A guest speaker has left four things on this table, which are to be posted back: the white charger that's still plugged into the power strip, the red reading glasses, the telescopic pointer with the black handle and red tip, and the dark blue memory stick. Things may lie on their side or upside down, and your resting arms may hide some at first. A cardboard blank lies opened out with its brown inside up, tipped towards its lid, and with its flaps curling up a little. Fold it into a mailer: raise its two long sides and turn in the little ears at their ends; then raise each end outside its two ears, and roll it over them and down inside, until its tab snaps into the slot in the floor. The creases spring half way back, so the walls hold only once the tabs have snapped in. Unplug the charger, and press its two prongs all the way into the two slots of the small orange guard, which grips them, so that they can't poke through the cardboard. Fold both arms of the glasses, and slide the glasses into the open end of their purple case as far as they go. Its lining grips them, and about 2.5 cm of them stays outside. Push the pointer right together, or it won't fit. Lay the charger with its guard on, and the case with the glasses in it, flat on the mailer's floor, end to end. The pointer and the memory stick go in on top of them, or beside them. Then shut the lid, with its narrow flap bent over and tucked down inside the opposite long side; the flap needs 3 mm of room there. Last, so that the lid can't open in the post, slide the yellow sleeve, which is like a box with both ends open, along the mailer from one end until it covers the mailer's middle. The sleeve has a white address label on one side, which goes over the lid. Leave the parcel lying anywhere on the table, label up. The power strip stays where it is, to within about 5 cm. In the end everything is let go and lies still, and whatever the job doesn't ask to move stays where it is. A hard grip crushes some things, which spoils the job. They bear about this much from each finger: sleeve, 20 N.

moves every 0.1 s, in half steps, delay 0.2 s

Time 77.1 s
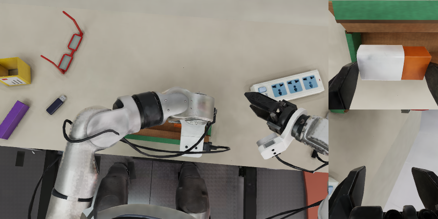C579 R546679290432551553455414525052e569632234 L516701281499600505401498510070e476639269

hold
hold
L499512496
L499522492500502498490
L501532492
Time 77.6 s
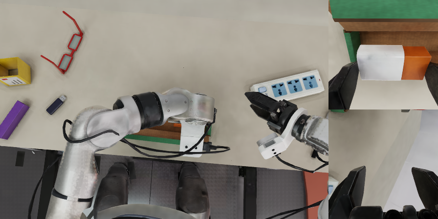C579 R547678290432551553455414525052e569632234 L516701281498600506401498510070e476639269

L499538492
L500526498
L500524498
L502524498
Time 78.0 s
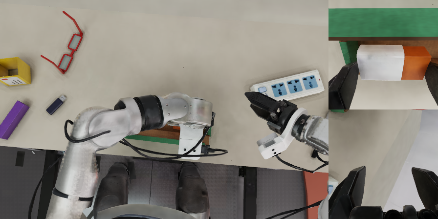C579 R547678290432551553455414525052e569632234 L515706280499600506401499511070e476641269

L500526498
L500516500
L500514498
L500516498
